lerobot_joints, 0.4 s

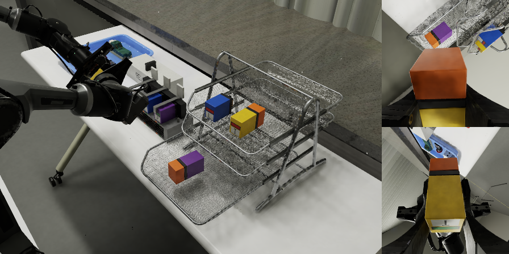R joints 15 89 -55 89 54 27, 322 -28 238, 27 91 -31, -81 4 -59, 36. L joints -21 101 -65 -85 49 -28, 343 -17 211, 22 -89 -41, 79 -9 61, 36. Camera 4 -789 704, 49 63 -61, 79 -61 1
{"right_j1.pos": 15.5, "right_j2.pos": 88.9, "right_j3.pos": -55.4, "right_j4.pos": 88.9, "right_j5.pos": 53.6, "right_j6.pos": 27.1, "right_grip.pos": 36, "left_j1.pos": -21.5, "left_j2.pos": 101.4, "left_j3.pos": -65.2, "left_j4.pos": -85.3, "left_j5.pos": 48.6, "left_j6.pos": -28.0, "left_grip.pos": 37}

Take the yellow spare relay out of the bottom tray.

{"right_j1.pos": 15.8, "right_j2.pos": 89.0, "right_j3.pos": -55.5, "right_j4.pos": 88.5, "right_j5.pos": 53.7, "right_j6.pos": 27.0, "right_grip.pos": 21, "left_j1.pos": -21.0, "left_j2.pos": 102.0, "left_j3.pos": -64.9, "left_j4.pos": -85.0, "left_j5.pos": 46.6, "left_j6.pos": -28.1, "left_grip.pos": 50}
